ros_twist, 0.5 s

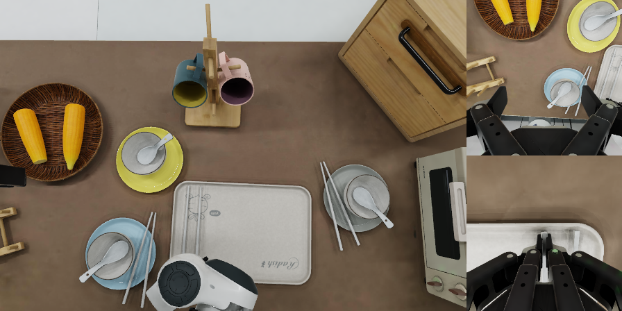R 298 91 23, -14 0 -99, 6 100 -1, 6. L 512 389 367, 0 0 -100, 5 -100 0, 88. Camera 473 10 904, 15 -2 -99, -1 -100 2

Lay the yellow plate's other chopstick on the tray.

right_twist: {linear: {x: 0.000, y: 0.000, z: 0.000}, angular: {x: 0.00, y: 0.00, z: 0.00}}
right_gripper: {position: 0.000}
left_twist: {linear: {x: 0.000, y: 0.000, z: 0.000}, angular: {x: 0.00, y: 0.00, z: 0.00}}
left_gripper: {position: 0.088}
